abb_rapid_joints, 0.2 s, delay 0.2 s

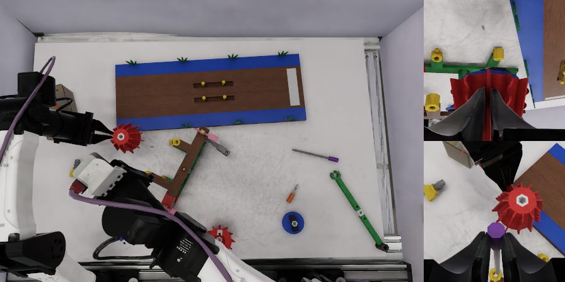R joints 59 119 119 -26 11 1, 331 192 268, 62 66 -42, 75 -65 7, 12. L joints 5 126 123 -86 14 -75, 421 265 145, 4 -25 -97, 98 -18 8, 3. Camera 310 -6 841, 13 -1 -99, 0 -100 1
T_ROB_R: MoveAbsJ [59.4,119.0,118.7,-26.1,11.1,1.3], vmax, fine, tool0;
T_ROB_R: g_MoveTo 12.3;
T_ROB_L: MoveAbsJ [4.6,126.2,123.0,-85.6,14.5,-74.8], vmax, fine, tool0;
T_ROB_L: g_MoveTo 2.7;

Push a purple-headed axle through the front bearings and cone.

T_ROB_R: MoveAbsJ [59.5,119.1,118.6,-26.2,11.1,1.3], vmax, fine, tool0;
T_ROB_R: g_MoveTo 0.0;
T_ROB_L: MoveAbsJ [-2.4,138.7,130.0,-86.7,11.8,-47.7], vmax, fine, tool0;
T_ROB_L: g_MoveTo 0.0;
